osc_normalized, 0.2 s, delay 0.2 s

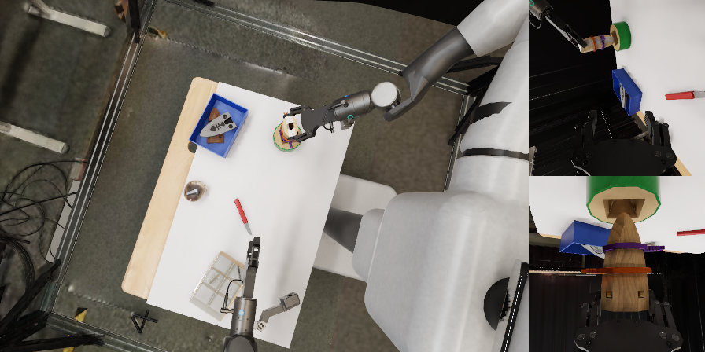R 305 -260 183, 77 36 -53, -43 90 0, 59. L 323 84 194, 12 -92 -36, 13 38 -92, 68. Camera 325 -62 927, 2 -6 -100, -97 -25 -1

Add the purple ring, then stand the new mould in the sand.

[0.000, -0.003, -0.048, 0.000, 0.000, 0.000, 0.51, 0.000, 0.000, 0.000, 0.000, 0.000, 0.000, -0.89]
